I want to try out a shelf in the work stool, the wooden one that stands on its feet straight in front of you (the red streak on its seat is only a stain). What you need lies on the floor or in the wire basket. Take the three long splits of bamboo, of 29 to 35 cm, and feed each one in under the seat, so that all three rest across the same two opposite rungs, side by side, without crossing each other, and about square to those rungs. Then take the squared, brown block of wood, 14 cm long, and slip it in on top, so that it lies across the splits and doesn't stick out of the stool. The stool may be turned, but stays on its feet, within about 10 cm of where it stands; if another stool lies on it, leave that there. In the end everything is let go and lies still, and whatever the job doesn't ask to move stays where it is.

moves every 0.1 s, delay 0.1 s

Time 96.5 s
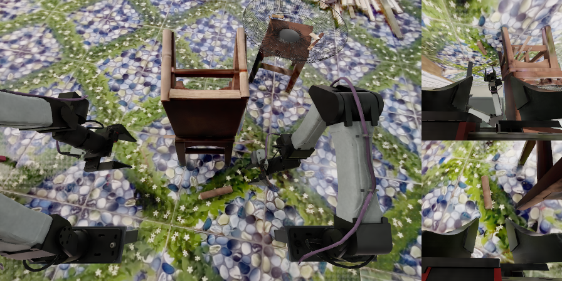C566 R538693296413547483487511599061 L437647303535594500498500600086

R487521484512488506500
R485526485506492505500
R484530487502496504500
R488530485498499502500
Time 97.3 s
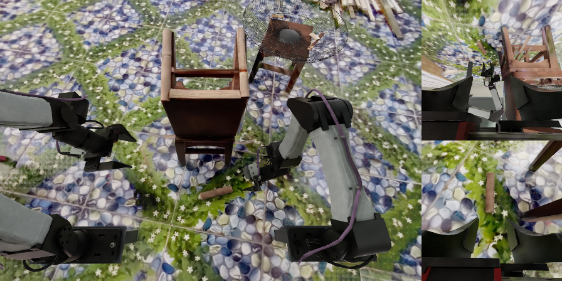C566 R533703291414546478474498597061 L437647303535594500498500600086

R499510487495501501500
R500510486494501501500
R500510485494501501500
R500508485495500501500
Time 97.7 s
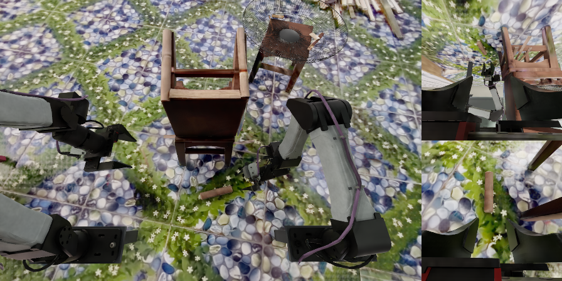C566 R532704291414546479475498597061 L437647303535594500498500600086

R499504490496500501500
R499501497
hold
hold
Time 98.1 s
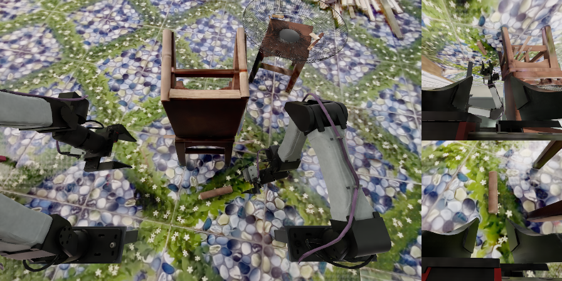C566 R532706289413545478476501597061 L437647303535594500498500600086

R500499496
R500500496
R500500496
R501500496
R501500497
R501500497
hold
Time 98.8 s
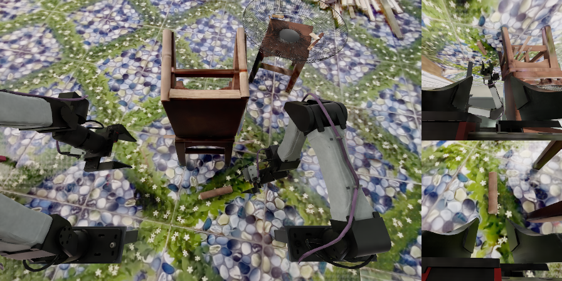C566 R532705289413545477475501597061 L437647303535594500498500600086

hold
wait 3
R497504500
R494509499
R488516498
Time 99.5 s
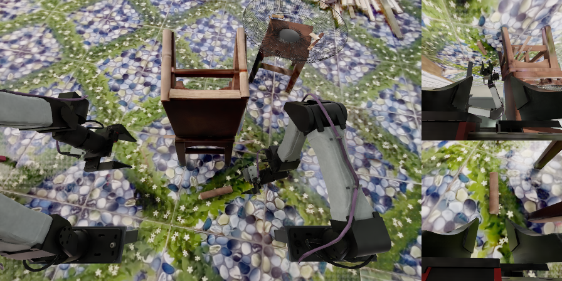C566 R532706287414545477475503597061 L437647303535594500498500600086

R483521502
R481522508505501501500
R482519513506502501500
R485514516506503502500
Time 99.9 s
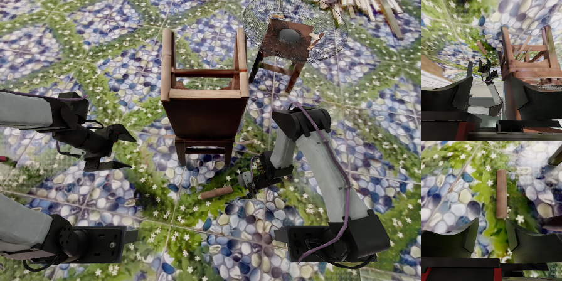C566 R529713282415545473473507596061 L437647303535594500498500600086

R487511517506503502500
R489509517506503502500
R489507515506502502500
R491504513505501502500
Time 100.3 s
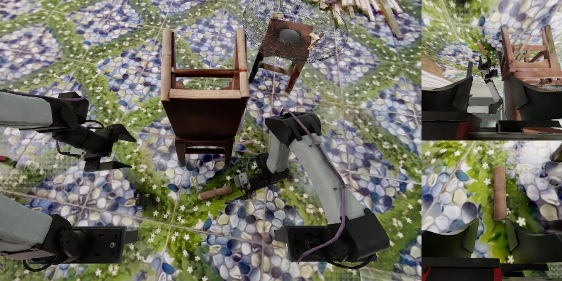C566 R526717283414545475475506597061 L437647303535594500498500600086

R491504513505501502500
R492505513505501502500
R492505512505501502500
R493504511505501502500
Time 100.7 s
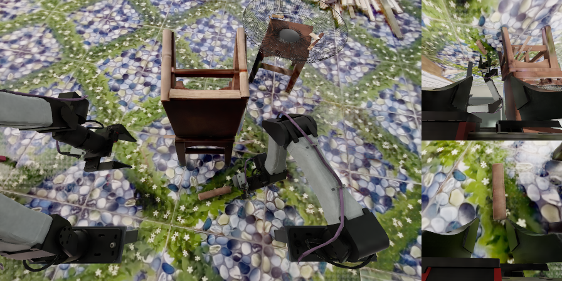C566 R525719283414545475475506597061 L437647303535594500498500600086

R493503511505501502500
R493501512506501502500
R494500512506500502500
R495500512506500501500
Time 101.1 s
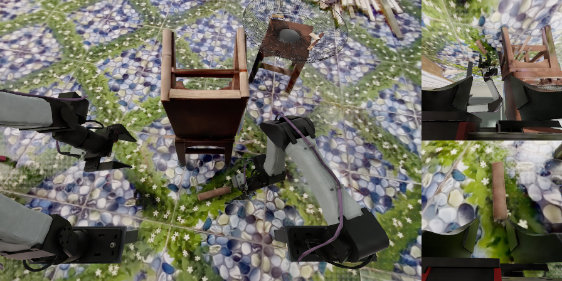C566 R524720283414545475476507597061 L437647303535594500498500600086

R496500512506500501500
R496500511506500501500
R496500511506500501500
R496500511505501501500
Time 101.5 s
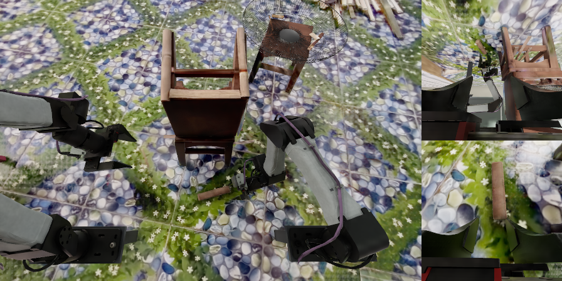C566 R524720283414545476475505597061 L437647303535594500498500600086

R497500509504501500500
R499500506
R500501503
hold
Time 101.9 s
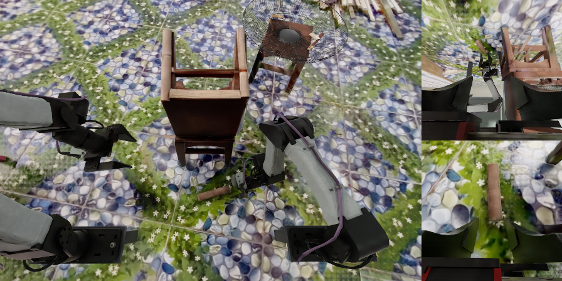C566 R523720286413544478476501597061 L437647303535594500498500600086

hold
hold
hold
hold
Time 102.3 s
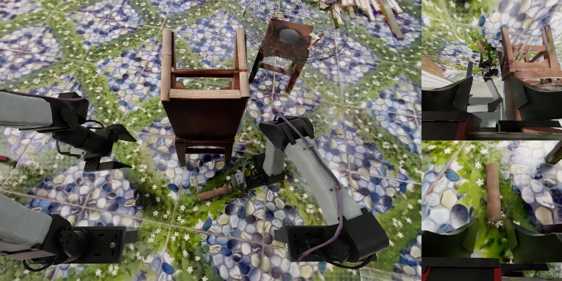C566 R523720286413545478476501597061 L437647303535594500498500600086

hold
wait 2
R496499502501499501500
R492499505
R490498505502498501500
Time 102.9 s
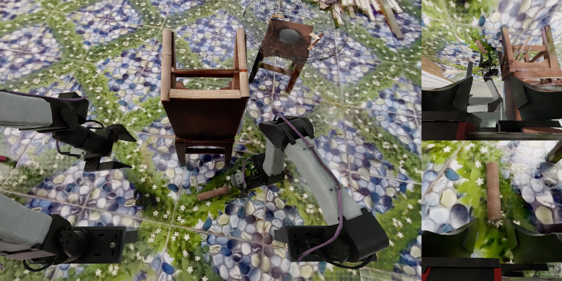C566 R522720286414545478476501597061 L437647303535594500498500600086

R489497507502498501500
R490497507502498500500
R490497508
R492496509
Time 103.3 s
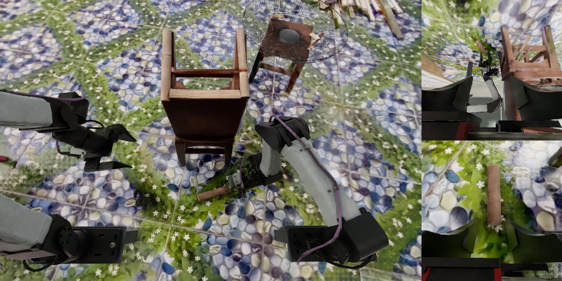C566 R520720285414545475473501596061 L437647303535594500498500600086

R494496510
R496496511503500501460
R497496511503500501460
R497496510503500501460
